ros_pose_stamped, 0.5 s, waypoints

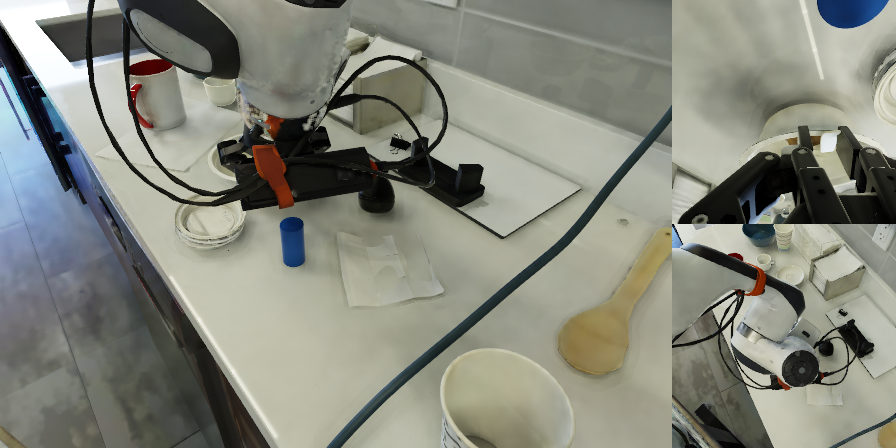R 467 -83 74, 36 43 -82, -76 65 1, 26. Camera 64 -426 406, 67 40 -63, 51 -86 -1
pose: {position: {x: 0.4669, y: -0.0834, z: 0.0742}, orientation: {x: -0.399, y: 0.868, z: 0.128, w: 0.267}}
gripper: {position: 0.0261}

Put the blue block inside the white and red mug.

pose: {position: {x: 0.4603, y: -0.0878, z: 0.0889}, orientation: {x: -0.401, y: 0.870, z: 0.122, w: 0.261}}
gripper: {position: 0.0259}
